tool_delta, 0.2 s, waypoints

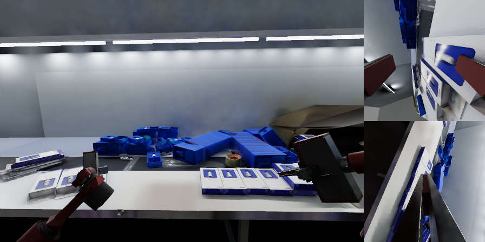R 310 256 492, -50 50 71, -29 -87 40, 0. L -384 349 710, -33 36 87, 13 93 -33, 91. Base. Camera 432, 0 18 98, 100 1 0

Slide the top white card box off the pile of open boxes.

R500500500 L500501498500500500501 B500500500
